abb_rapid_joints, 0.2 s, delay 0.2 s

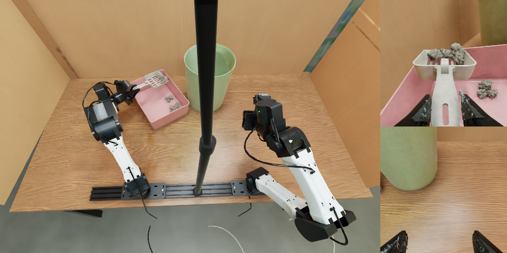R joints 23 41 61 -57 18 15, 223 -211 309, 81 -1 -58, -1 -100 0, 50. L joints 24 122 72 29 70 32, 511 312 159, 68 -72 -11, -73 -65 -21, 21. Camera -189 48 909, 51 -2 -86, -3 -100 0
T_ROB_R: MoveAbsJ [23.4,40.9,60.5,-56.6,17.8,14.8], vmax, fine, tool0;
T_ROB_R: g_MoveTo 50.3;
T_ROB_L: MoveAbsJ [24.3,122.3,72.4,29.3,69.8,32.0], vmax, fine, tool0;
T_ROB_L: g_MoveTo 21.3;

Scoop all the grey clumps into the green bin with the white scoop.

T_ROB_R: g_MoveTo 51.5;
T_ROB_L: MoveAbsJ [19.7,114.8,79.5,23.8,60.4,8.8], vmax, fine, tool0;
T_ROB_L: g_MoveTo 0.0;
